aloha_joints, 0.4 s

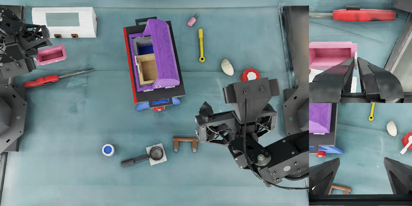R joints 26 -3 22 -42 87 113, 0 -148 209, 70 13 -71, 18 -98 0, 65. L joints 53 -19 52 -1 56 128, 169 345 82, -2 2 -100, -29 96 2, 2. Camera -155 2 783, 26 0 -97, 1 -100 0
[0.932, -0.325, 0.916, -0.014, 0.982, 2.226, 0.04, 0.446, -0.044, 0.382, -0.737, 1.515, 1.966, 0.99]

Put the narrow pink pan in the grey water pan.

[0.668, -0.239, 0.565, 0.022, 1.324, 1.996, 0.00, 0.446, -0.044, 0.382, -0.737, 1.515, 1.966, 1.00]
